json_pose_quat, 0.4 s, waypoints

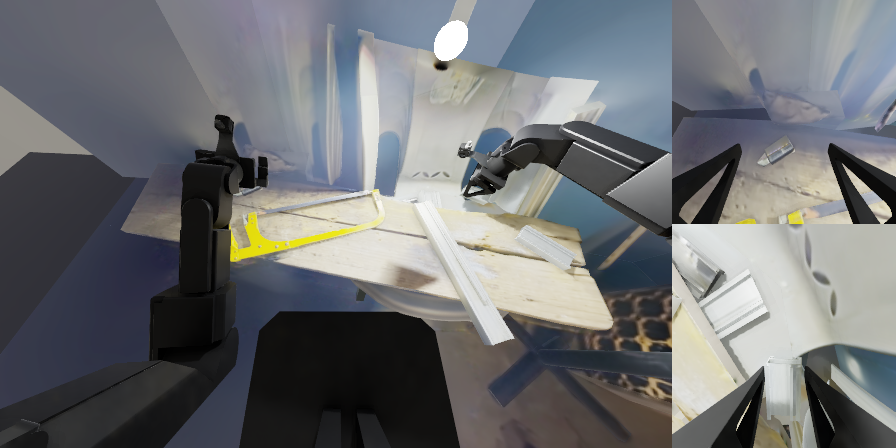R 602 -361 19, 8 17 -98, 82 -57 -3, 45. L 598 265 124, 83 9 -55, 0 -99 -16, 99. Base. Camera 217 24 484, 50 2 -87, 0 -100 -2
{"right": {"position": [0.602, -0.361, 0.019], "rotation": [0.055, -0.882, -0.463, -0.075], "gripper": 0.045}, "left": {"position": [0.598, 0.265, 0.124], "rotation": [0.073, -0.881, 0.039, -0.466], "gripper": 0.099}, "base": [0.000, 0.000, 0.000]}

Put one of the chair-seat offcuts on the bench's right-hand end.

{"right": {"position": [0.602, -0.358, 0.045], "rotation": [0.055, -0.877, -0.470, -0.076], "gripper": 0.000}, "left": {"rotation": [0.074, -0.881, 0.038, -0.467]}}
